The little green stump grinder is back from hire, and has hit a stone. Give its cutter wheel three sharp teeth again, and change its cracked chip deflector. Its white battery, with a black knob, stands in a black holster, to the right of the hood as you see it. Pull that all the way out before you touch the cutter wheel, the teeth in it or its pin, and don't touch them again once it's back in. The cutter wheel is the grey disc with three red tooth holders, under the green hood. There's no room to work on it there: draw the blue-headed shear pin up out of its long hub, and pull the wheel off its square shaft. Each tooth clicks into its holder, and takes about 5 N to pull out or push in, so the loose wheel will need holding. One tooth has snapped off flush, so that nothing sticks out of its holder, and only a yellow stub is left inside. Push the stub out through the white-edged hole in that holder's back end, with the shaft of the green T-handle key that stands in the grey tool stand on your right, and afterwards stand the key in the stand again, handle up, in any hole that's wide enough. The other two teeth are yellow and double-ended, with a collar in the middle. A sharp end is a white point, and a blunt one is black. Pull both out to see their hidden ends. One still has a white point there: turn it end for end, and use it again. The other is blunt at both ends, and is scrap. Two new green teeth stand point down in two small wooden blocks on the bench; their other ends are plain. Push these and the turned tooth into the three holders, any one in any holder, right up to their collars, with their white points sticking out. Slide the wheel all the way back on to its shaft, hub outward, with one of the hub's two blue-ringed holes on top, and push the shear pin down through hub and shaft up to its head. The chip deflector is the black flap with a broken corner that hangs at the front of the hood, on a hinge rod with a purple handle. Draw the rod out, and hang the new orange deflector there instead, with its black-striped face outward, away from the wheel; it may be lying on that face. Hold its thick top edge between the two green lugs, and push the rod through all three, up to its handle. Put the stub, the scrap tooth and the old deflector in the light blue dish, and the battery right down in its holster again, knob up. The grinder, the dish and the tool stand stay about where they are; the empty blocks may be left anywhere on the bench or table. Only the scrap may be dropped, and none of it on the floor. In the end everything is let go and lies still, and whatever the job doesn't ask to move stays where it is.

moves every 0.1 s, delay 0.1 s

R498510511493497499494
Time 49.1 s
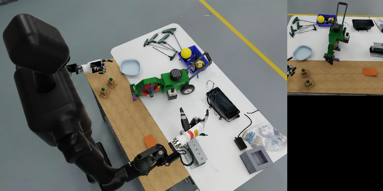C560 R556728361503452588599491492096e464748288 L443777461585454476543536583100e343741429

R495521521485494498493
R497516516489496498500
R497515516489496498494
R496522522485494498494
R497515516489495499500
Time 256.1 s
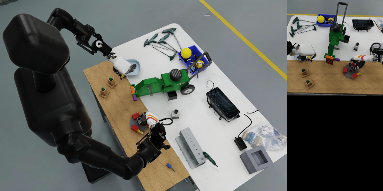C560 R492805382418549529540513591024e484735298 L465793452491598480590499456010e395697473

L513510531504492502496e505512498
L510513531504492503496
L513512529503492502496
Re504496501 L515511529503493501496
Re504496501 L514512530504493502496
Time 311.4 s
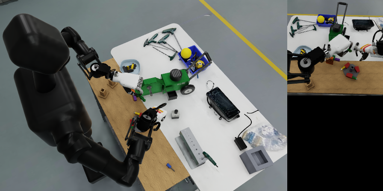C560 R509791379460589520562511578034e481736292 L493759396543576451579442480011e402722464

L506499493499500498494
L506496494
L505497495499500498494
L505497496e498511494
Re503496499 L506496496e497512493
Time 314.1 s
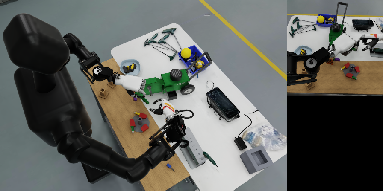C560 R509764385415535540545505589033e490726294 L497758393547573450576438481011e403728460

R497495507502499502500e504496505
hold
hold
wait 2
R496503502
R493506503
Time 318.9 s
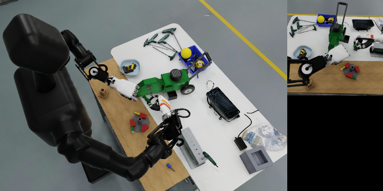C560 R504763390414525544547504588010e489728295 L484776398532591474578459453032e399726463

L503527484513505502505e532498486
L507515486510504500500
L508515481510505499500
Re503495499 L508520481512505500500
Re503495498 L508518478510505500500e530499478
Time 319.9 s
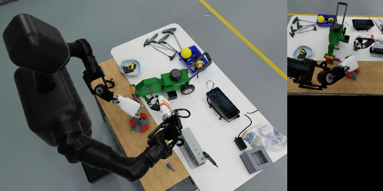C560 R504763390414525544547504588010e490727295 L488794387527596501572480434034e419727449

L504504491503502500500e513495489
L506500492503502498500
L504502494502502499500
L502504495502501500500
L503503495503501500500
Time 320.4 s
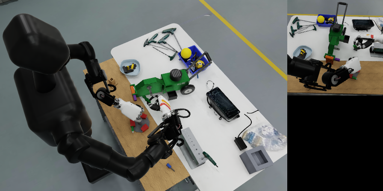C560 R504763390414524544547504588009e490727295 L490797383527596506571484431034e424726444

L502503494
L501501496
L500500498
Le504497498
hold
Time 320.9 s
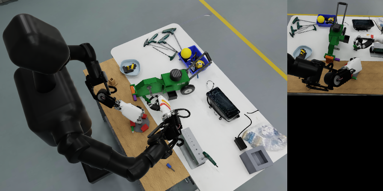C560 R504763390414524544547504588009e490727295 L490798382527596507570486430034e425727442

L502498499
L501499499
hold
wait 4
L503506500
L504510501
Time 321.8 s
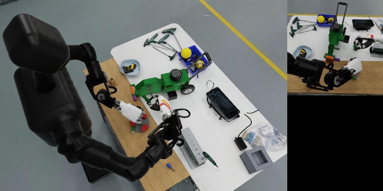C560 R504763390414524544547504588009e490727295 L490798382527596507570485430034e426726442

L503511500
L501507499
L501506499500499500500
L501506500
L501506500
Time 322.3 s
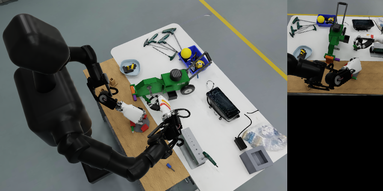C560 R504763390414524544547504588009e490727295 L492802382527596508571485431034e426728440

L501506500
L501507499
L501507499
L500504499e503499496
Le503497498
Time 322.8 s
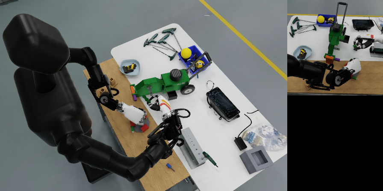C560 R504763390414524544547504588009e490727295 L493805383527596508571485431034e426729438

L502498500500500499463
L501499500500500500463
L500500500500500500482
L500500500500500500481
L500500500500500500481
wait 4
L500498500500507500490
L500496499500515500490
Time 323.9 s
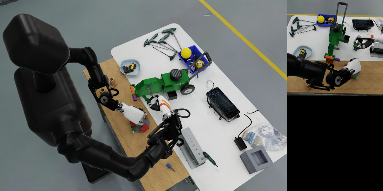C560 R504763390414524544547504588009e490727295 L493805382527596507569485430024e427728438

L502496503501518499490
L503497505501518499490
R507510492497500494496 L503498506501516499490e512478503
R514520483495499488496 L503497505500515499490e513478498
R513518484495499490496 L506495503501511499490
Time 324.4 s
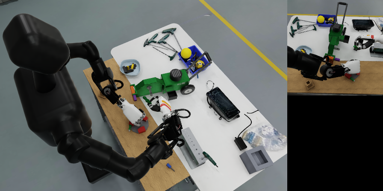C560 R507767387416533542546502589009e490726294 L491805382527596497542485410024e430720442

R513519484495499490496 L505496501501512499490
R515523482494498487496 L501498500500515499490
R512518485495499491496 L502499502500510499490
R510518487496498490496 L502501502500511499490e507494491
R512525484495496486496 L500503499500516500490e508498487
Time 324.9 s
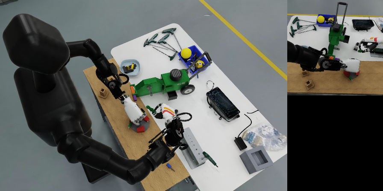C560 R512775380422550537544502590009e490724291 L492805383527596492524485404024e432717441

R508518488496498491496 L504499498501511499490
R506518490497497491496 L503499499500503499490
R507526487496494487496
R505532486495493486496
R503531488495493486496
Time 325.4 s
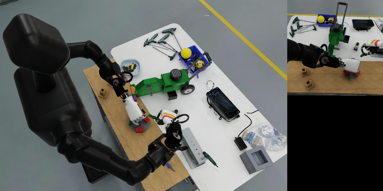C560 R517787374433569527536499593009e491723291 L493805382527596489512485402025e434716438

R500531491496491486496
R499531493496490487496e502500506
R496532496496489488496e502501509
R496531498496489487496
R496518500498494493496
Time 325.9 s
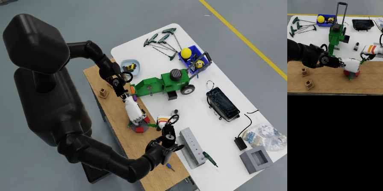C560 R517802370450586511518498598009e491725293 L493805382527596489512485402025e434716438

R495516500499495495496
R497519499499494493496
R494521499498494495496
R496514499498496497496e503499508
R497511499e503498507
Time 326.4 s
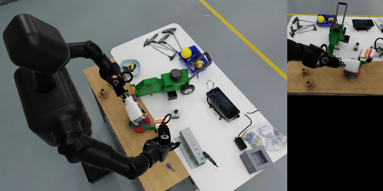C560 R514811370459591504507499600009e490727297 L493805382527596489512485402024e434716438

R500509500
R500509500
R499509500
R498509498
R498507499
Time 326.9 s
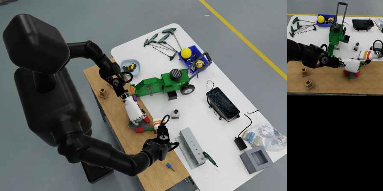C560 R514815370460591503506499600009e490728299 L493805382527596489512485402024e434716438

R496504499
R494502499
R494502498e503494498
R497502497e503495500
hold
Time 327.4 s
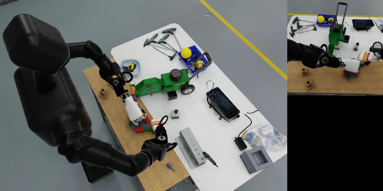C560 R512816370459591503506500600009e490728299 L493805382527596489512485402024e434716438

hold
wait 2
R501500499500500499496
R502499498500499498496
R498499498
R494500499
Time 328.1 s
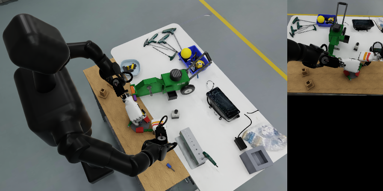C560 R512816370461592502505500600009e491727298 L493805382527596489512485402024e434716438

R493501499
R492502497
R492502497
R491502498
R492502499e502496500
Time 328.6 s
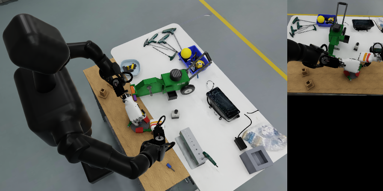C560 R510815369462592503506500600009e491726296 L492805382526596488512485402024e434716438

R493502500e502497502 L501500502
R498500501
hold
hold
R496500500
R492499499
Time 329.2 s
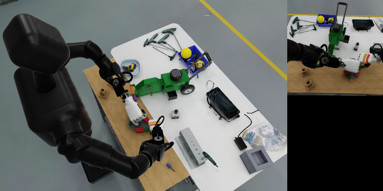C560 R508816369461592502505500600009e491725296 L493805382527596488512485402024e433716438

R489499499500500499497
R489500499
R488500499
R489501500
R491501500
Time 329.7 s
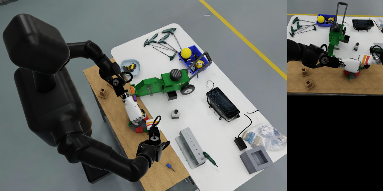C560 R505815369463593502505500600009e491725294 L492805382526596488512485402024e433716438

R490501499
R491502500499499504497
R490504501499497508497
R491502501500498503497
R495499500500502496497
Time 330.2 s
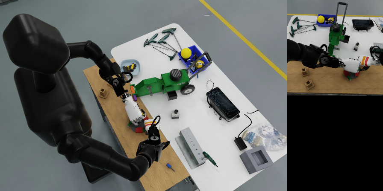C560 R502816369459591501504501600009e491725294 L492805382526596489512485402024e433716438

R494499498
R494500499
R495501500
R495501500
R495501500
R495501500
R495501500
R496501500
R497500500
R497500500
R497500500
R497500501
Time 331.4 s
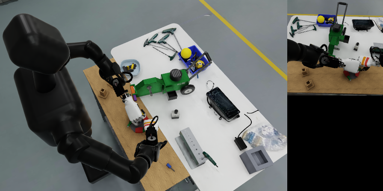C560 R502816369462592502506501600009e490725293 L492805382526596488512485402024e433716438

R497500501
R497500501
R497500501
R497500501
R497500501
R497500501
R497500501500499501523
R497500501500499501523
R498500501500499501511
R505500498 L498501498
R504500499 L498501498
R504500499 L498501499
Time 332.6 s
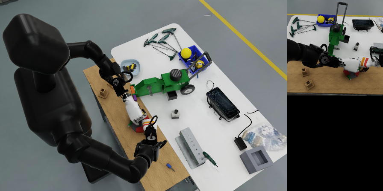C560 R500816369460592501504500600019e491724293 L493805383527596489513485402024e433716438

R511493499 L498501499
R518487500
R523483500501501499500
R523483500
R514490500 L499498500500493500490
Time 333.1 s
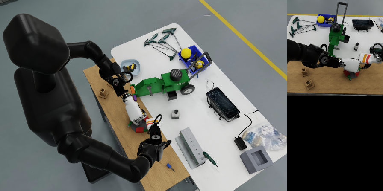C560 R506811369460592502505500600019e492722293 L493805382527596489512485402024e433716438

R506496500 L499496500500485500490
L499496501500483500490
L499498502500483500490
L499499502499482500490
L499500501499482500490
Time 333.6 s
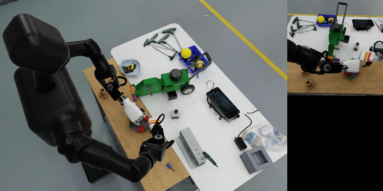C560 R508810369461592502505500600019e492721293 L492804383529596497541485410024e433716440

L499501501500483500490e498508497
L498501499500483501490
L497502497499483501490
L498504497499483500490
L497504497499491500490e490518498
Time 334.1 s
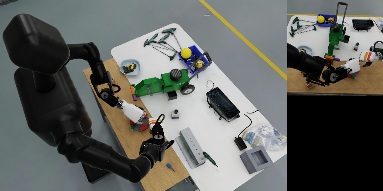C560 R508810369461592502505500600019e492721293 L493804384529596507567485428024e431721438

L497502496e492512502
L498503503500499501522
L500501503501499501522
L501500502501499500517
L500500502500500500505
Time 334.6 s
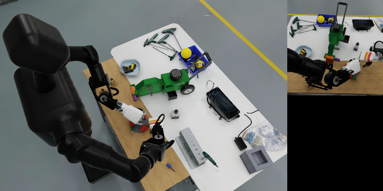C560 R508809369461592502505500600019e492721293 L492805383528596506569485429033e429724438

hold
hold
hold
L498493500
L496487499
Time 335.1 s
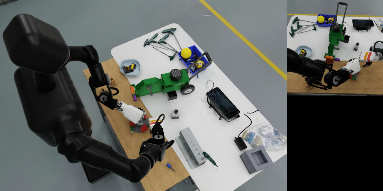C560 R508809369461592502505500600019e492721293 L492804383528596506569485429034e429724438

L497484499
L499491501e493504508
L499493501e491507508
L494497503
L496494500
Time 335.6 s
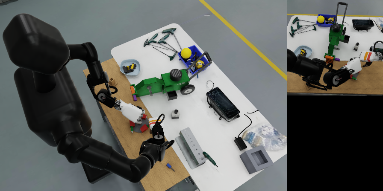C560 R508809369461592502505500600019e492721293 L490799382528596506568485429034e428723441

L499494501
L500494501
Re503495502 L500493501
Re503495502 L499493500e495503504
L499496500e494505504
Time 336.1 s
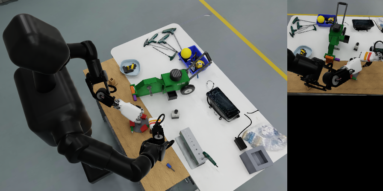C560 R508809369460592502505500600020e493720293 L490796382528596506568484429034e427722443

L497501501
hold
hold
hold
hold
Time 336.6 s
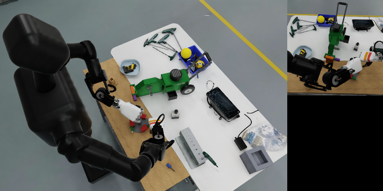C560 R508810369461592502505500600020e493720293 L489795382528596506569485429034e426723444

hold
L507489507
L515478513499500500500
L516477515
L516477516499500499500
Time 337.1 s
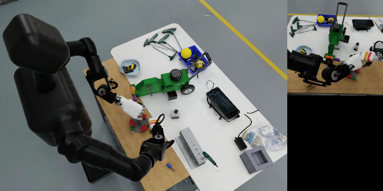C560 R508809369461592502505500600020e493720293 L492790385528596505569484429035e427720447

L517474517498500500500
L516477516
L516477516499500500500
L517474516
L517476516499499499500
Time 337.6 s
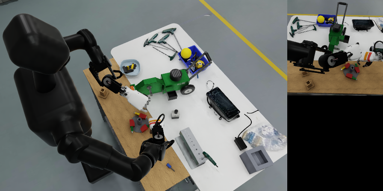C560 R508809369461592502505500600020e493719293 L499779391526596502568483429035e426711452

R485485500498501495512 L518475518498499499500
R469471499497501490512 L520470520
R463468499497499490510 L516478516
R469473499497499490506 L506491507
R473476500497500491500
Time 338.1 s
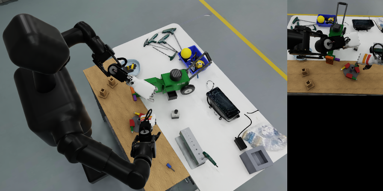C560 R498800369473596499507503600029e493714287 L507768399527596500569480430035e426703455

R471481505496500489507
R470484510495500485507
R474496520495499484505
R482507524496498485500
R488508517498499492500
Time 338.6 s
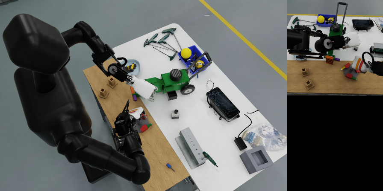C560 R487793373499600490511510599033e494717292 L507767399527596500569481430035e426703455

R495510512498500495500
R501512510497500495500
R499512510498500495500e491519512
R501509508499500496500e491518507
R499509506499501498500
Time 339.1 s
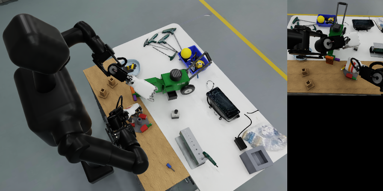C560 R486798380510599487511512599033e492726302 L507768399527596500569481430035e426703455

R500507505499500498500
R500505505499500498500
R501505504499500498500
R501505504499500497500
R501506504499500497500
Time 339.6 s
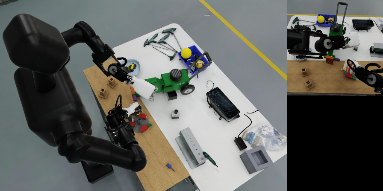C560 R486801382514598486512513598034e490729305 L507768399527596500569481430035e426703455

R499505502
R499503500 Le502495499
Le502495499
L502498499
hold
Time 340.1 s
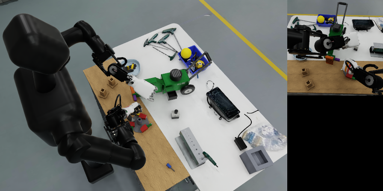C560 R486802383515598485512513598034e489730307 L507768399527596500569481430035e426702455

hold
hold
hold
hold
hold
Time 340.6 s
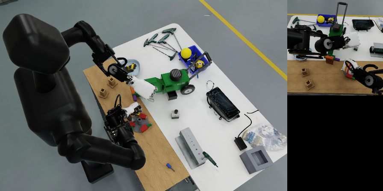C560 R486802383516598485512513598034e489730307 L507768399527596500569481430035e426702455

R506503499
R510505498
R511505498
R507502499
R506502499500501500500
R506502500
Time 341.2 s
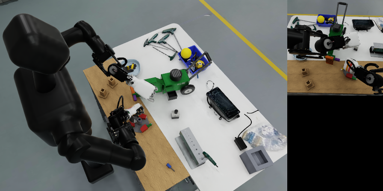C560 R489804382515598485512513598034e490730306 L507768399527596500569481430035e426702455

R507503500
R508502499
R508503499
R505501500
R502500500
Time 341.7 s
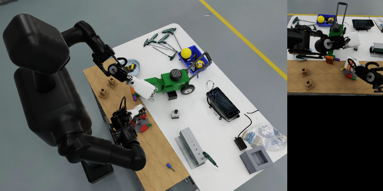C560 R492806382515598485513513598034e490729306 L507768399527596500569481430035e426702455

hold
R501499501500500500463
R500499501500500500463
R500499501500500500483
R500499501500500500483
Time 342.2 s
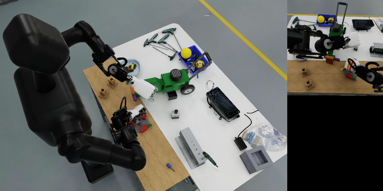C560 R493806381515598484513514598024e490729305 L507768399527596500569481430035e426701456

R500499501500500500483
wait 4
R501489500 L490497511497503504500
R501478500 L479494521495506507500
R502481501 L485493524497503505500
R507485497505503504490 L485493524497503505500
R512486493508507509490 L478493524495505507500
R512489493506506506490 L485493524496503505500
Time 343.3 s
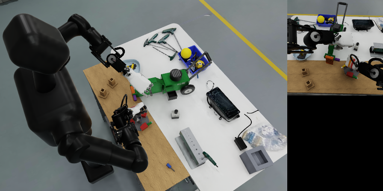C560 R494798381510599488515510598024e492725302 L498766406516598490564482425035e419697462

R511492493507506507490 L495496514
R512492493510508512490 L500499505
R518492492511510512490
R518493493511510512490
R516495494511510512490
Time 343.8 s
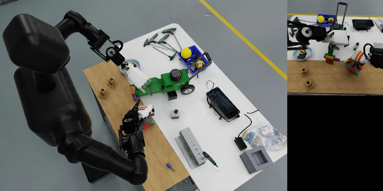C560 R500793379491599505528498596024e492721291 L496764410513598488563482424035e415695465

R516495495510510512490
R514497496510510513490
R514497498511510512490
R513498499511510512490
R512499500511510512490
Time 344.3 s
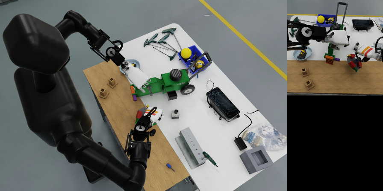C560 R507790379470591530547487587024e489720283 L495764410513598488563482424035e415695465

R511499501511510512490
R510500502511510513490
R509501504511510513490
R508502506511510512490
R507503508511509512490
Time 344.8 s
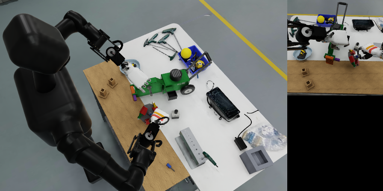C560 R511789381459576551563483576024e486724281 L495764410513598488563482425035e415695465

R506504509511509513490
R506504510511510513490
R505505511511510512490
R504506513511509512490
R503507515511509513490
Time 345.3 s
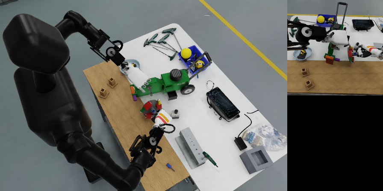C560 R515791386455553571578486560024e482732285 L495764410513598488563482424035e415695465

R502507517512510513490e486523515
R501508517512510513490e484523517
R500509518511510513490
R500509517510509511490
R499506512507505507490
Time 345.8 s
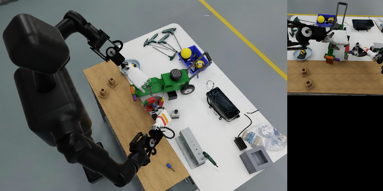C560 R516794396460525588590495542024e476742293 L495764410513598488563482424035e415695465

R498504509504503505490
R499502509503502503490
R498501509502502502490
R499500508502502502490
R500500507
